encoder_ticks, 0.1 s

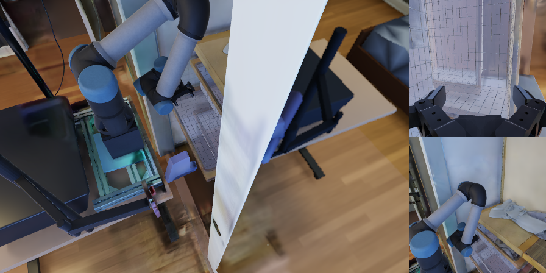R joints -174 -23 143 -227 -93 98, 354 162 -204, 31 -1 -95, -95 3 -31, 85. Camera 42 -695 832, 25 49 -84, 90 -43 2
71,1781,3670,-533,994,3158,85

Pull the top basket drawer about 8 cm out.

78,1729,3703,-620,979,3160,85
